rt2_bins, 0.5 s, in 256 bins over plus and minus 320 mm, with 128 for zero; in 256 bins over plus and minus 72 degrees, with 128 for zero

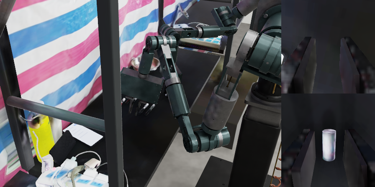R 421 -45 14, 7 -7 -99, 68 -72 10, 20. L 429 261 107, 20 5 -98, -94 -26 -21, 17. Camera -53 1131 816, 39 -75 -54, -88 -47 1

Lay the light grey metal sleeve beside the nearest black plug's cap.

0 128 128 133 128 128 128 246 128 128 128 128 128 128 201
